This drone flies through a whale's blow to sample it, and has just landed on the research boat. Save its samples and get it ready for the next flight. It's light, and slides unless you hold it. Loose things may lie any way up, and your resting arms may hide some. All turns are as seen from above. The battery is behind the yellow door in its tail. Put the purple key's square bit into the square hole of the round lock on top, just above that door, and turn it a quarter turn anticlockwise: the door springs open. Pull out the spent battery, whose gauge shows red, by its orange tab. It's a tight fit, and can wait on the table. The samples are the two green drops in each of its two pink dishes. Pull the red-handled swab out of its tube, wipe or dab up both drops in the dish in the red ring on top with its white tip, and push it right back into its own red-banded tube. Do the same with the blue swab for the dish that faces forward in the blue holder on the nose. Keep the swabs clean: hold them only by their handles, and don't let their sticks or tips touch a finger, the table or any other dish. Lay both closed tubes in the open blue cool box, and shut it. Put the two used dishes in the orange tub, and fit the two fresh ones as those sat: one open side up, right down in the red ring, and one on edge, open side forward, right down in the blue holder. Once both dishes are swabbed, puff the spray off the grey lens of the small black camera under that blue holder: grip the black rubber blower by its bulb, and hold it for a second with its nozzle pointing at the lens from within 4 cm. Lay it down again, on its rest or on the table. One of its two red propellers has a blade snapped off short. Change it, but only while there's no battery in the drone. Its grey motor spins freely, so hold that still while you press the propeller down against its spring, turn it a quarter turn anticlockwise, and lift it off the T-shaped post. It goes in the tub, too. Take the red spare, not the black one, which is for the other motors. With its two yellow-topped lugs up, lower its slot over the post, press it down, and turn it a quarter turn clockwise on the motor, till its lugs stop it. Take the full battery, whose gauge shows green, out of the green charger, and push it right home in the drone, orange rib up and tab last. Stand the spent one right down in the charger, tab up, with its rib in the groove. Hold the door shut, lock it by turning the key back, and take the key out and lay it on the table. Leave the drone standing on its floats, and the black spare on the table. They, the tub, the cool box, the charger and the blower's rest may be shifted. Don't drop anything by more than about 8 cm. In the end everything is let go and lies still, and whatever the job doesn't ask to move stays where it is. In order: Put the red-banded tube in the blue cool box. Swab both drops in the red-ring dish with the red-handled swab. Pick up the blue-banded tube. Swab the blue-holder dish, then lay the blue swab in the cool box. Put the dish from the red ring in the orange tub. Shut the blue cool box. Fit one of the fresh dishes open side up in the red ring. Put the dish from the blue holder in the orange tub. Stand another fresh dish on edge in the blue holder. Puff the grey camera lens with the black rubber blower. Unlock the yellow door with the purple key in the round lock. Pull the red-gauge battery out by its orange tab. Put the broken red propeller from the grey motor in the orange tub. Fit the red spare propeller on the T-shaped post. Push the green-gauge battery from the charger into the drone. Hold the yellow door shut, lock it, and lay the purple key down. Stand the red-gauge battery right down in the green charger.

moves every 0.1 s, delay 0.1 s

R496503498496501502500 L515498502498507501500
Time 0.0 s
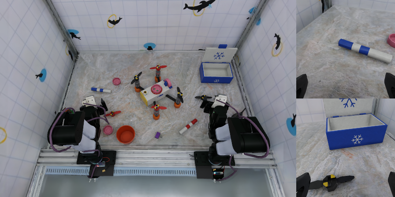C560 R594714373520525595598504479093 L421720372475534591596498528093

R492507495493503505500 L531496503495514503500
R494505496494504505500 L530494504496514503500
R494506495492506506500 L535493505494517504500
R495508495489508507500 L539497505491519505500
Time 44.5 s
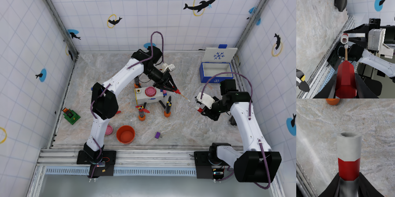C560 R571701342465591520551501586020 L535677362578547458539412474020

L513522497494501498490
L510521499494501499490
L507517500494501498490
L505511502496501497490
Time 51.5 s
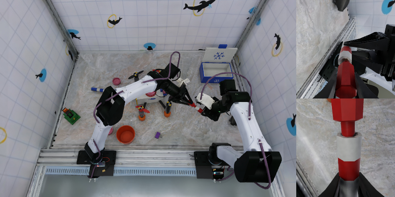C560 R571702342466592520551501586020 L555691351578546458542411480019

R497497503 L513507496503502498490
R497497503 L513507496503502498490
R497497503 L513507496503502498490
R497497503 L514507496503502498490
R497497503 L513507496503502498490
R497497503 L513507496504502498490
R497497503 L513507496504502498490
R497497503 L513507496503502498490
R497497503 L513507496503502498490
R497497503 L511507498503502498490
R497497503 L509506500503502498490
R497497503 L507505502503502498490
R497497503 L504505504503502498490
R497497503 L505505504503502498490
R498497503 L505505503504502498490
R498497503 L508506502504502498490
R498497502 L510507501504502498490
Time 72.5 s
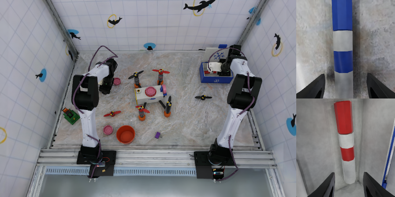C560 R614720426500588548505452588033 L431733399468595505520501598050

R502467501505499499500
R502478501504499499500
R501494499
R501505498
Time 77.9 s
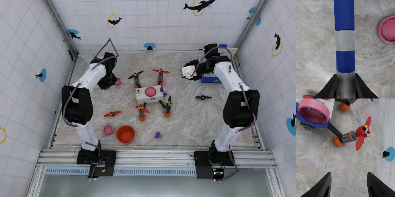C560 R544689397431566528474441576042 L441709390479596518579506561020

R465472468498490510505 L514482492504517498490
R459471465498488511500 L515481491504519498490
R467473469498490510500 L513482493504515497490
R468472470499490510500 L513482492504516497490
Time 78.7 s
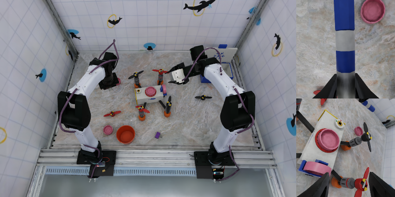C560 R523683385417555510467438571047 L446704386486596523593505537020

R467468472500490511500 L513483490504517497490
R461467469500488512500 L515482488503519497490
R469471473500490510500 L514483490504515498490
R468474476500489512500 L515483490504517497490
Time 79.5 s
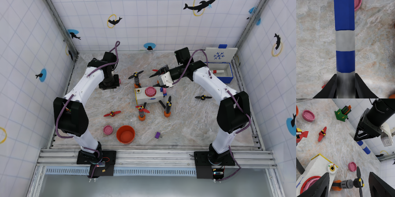C560 R503676374409540491463431562047 L451698382494597525600504509020

R495488495498498504500 L522476482505529496490
R497488495499499503500 L523474482505530496490
R497489495498499502500 L523474482505530496490
R498490495498499502500 L523475482505530496490
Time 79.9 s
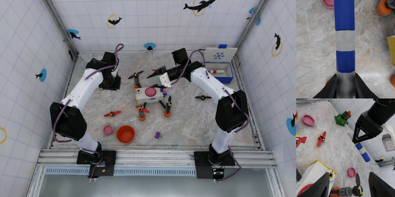C560 R502676374408538490464430562047 L456694377501597525598504483020

R499491495 L524474482505531495490
R499491496 L524470483506531495490
R499492497 L525468484507531494490
R499493497 L525468483508531494490
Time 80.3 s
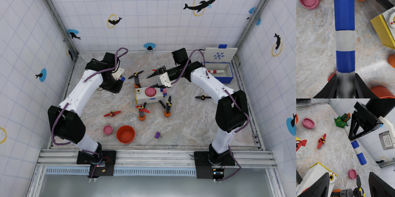C560 R502675373408537489465432564047 L460690372508597522590502457020

R499493498 L525469482507531494490
R500494498 L524470481507531494490
R500494499 L519474486507524494490
R501495499 L518476486506522493490
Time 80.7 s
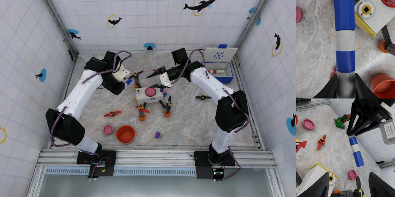C560 R501675373408537488465432564047 L465686368514597520578501438020

R501496499 L517476487506521493490
R501497499 L519475487507520493490
L516478490507516493490
L515480490506514494490
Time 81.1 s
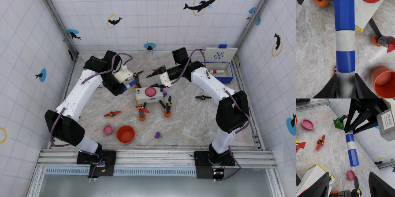C560 R502673373408537489465430563047 L468683364519597517565500424020

L513479491506513494490
L515478491506514493490
L515480490506514493490
L515481490506514493490
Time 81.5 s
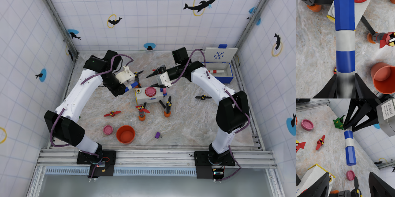C560 R502673373408537489465430563047 L469681363521597516559501419020

L514482491506512493490
L512483493506509493490
L510484495506507493490
L509484496505505494490
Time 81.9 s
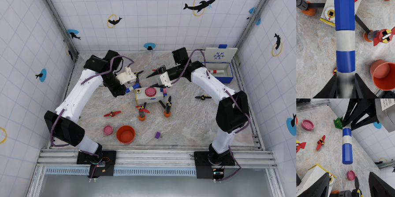C560 R502674373408537489465431563047 L470681361522596514552500415020

L509484496505504494490
L509484497506504494490
L508487497505503494490
L506491499504502496490
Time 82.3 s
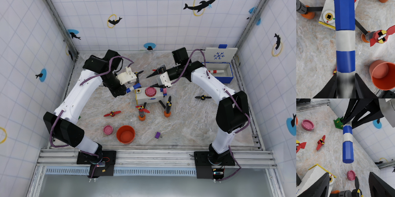C560 R502674373408537489465431563047 L472678360526595516550501413020

L504496501502501497490
L503500503
L502501503
L501501504
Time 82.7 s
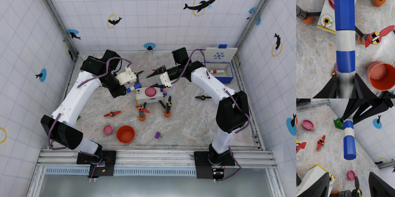C560 R502674373408537489465431563047 L472677359528595516549500413020

L500501504
L500502503
L500502502
L499502501
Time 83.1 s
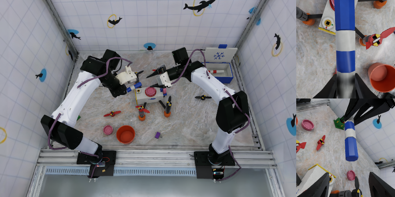C560 R502674373408537489465431563047 L473676360529594517549501413020

L499502500
L499503499
L499503500
R493499501505500501500 L499503499
R487497502510500503500 L499502499
R483498501512500504500 L499502499
R482501500512500504500
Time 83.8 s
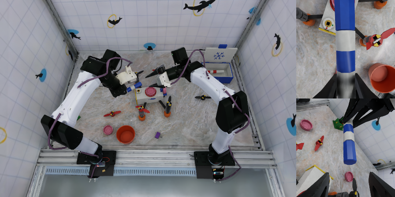C560 R499672372407535489465426558047 L473676360529594518549501413020

R483506501510502503500
R482508502508503502500
R486507503506503501500
R488506504503503501500
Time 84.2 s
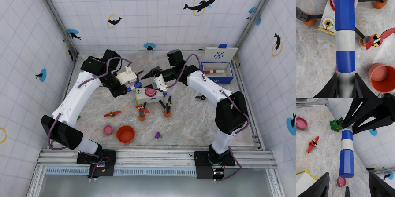C560 R494673371406533489466421552047 L473677360529594517549501413020

R489507505501504500500
R489509504500504499500
R489512504499504499500
R491513504499504499500
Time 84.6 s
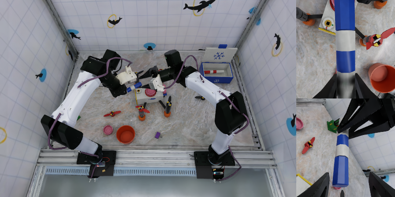C560 R491672370406532490467419549047 L473677360529594517549501413020

R491515504497503498500
R491518502496503497500
R492518502496503497500
R494518504496503497500
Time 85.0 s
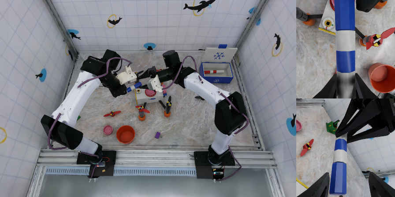C560 R489671369406532489467419549047 L473677360529594517549501413020

R496518506497503498500
R496518507497504498500
R497518507497503498500
R497519507497503497500
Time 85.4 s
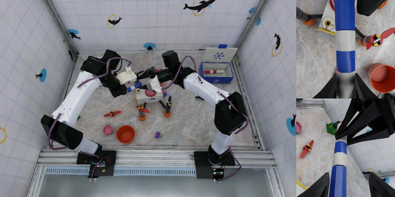C560 R489671369406531490468419549047 L473677360529594517549501413020

R497518506497503497500
R498514504498502498500
R499507501
hold
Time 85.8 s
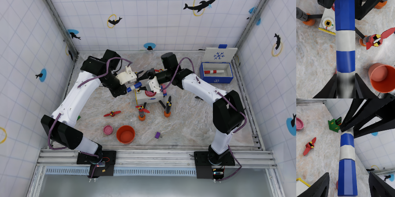C560 R488676371406533491467422553047 L473677360529594517549501413020

R499498500
hold
hold
hold
R500499500500500500460
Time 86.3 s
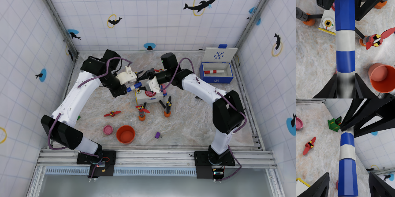C560 R488676371406533491467421552047 L473677360529594517549501413020

R500499500500500500460
R500499500500500500474
R500498500500500500480
R500498500500500500480
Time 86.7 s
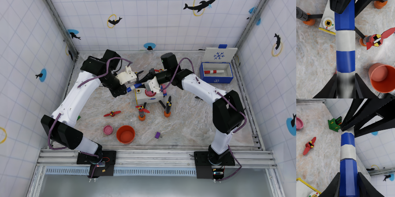C560 R488676371406533491467421553020 L473677360529594518549501413020

R500498500500500500480
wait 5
R505498503
R510499506
R514498508
R517498509
R521498512
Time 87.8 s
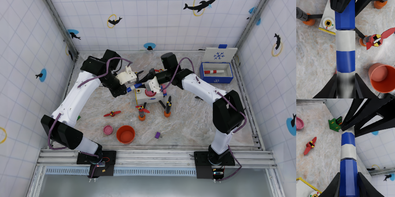C560 R489676371406534491467422553020 L473677360529594518549501413020

R522498512
R524499512
R527499514
R531499517
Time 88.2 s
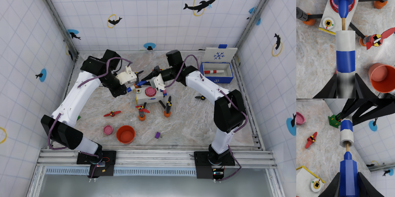C560 R496676375406534492467422554020 L473677360529594518549501413020

R533499518
R534499518
R535500518
R539502518501501500490
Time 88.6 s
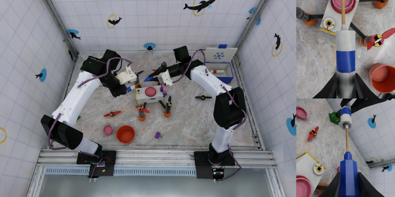C560 R504675381406534492467422553020 L473677360529594518549502413020

R543503517500504500490
R544507507498506501490
R544509502497507501490
R538510496496506501490
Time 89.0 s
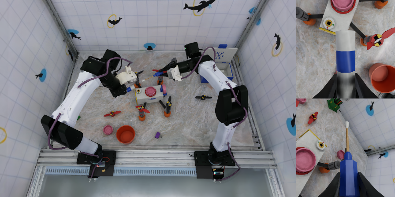C560 R519679389407537501470423556020 L473677360528594518549502413020

R538504494498507502490
R540500492500508502490
R537498492501507502490
R538500494502508501490
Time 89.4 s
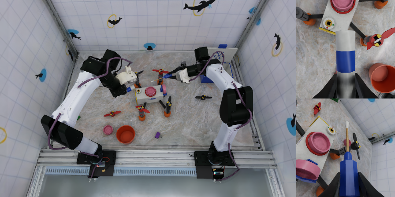C560 R531684390408538509476427563020 L473677360529594518549502413020

R539504495502509501490
R536505494502508501490
R538504496503509500490
R539504497504509500490
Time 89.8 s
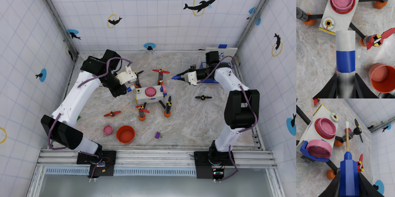C560 R543688390410539518482429568020 L473677360529594518549501413020

R536504496504509500490
R536509496504509499490
R536513495503509497490
R532512495503508497490
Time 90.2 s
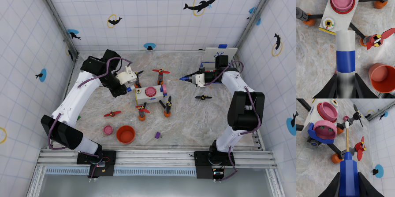C560 R554692390413540527489430570020 L473677360529594518549501413020

R525518492503507496490
R517522489503505495490
R512523488503504494490
R510516492504503495490
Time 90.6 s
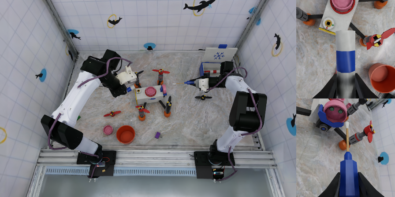C560 R560700388416544532491432573020 L473677360529594518549501413020

R504509494504503495490
R498505494505503495490
R494503493504503496490
R494500494503502497490
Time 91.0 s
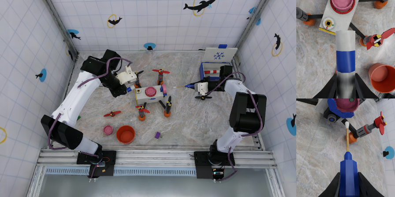C560 R561706387420549535490432572020 L473677360529594518549501413020

R493497496
R494496496
R492496494
R491496493
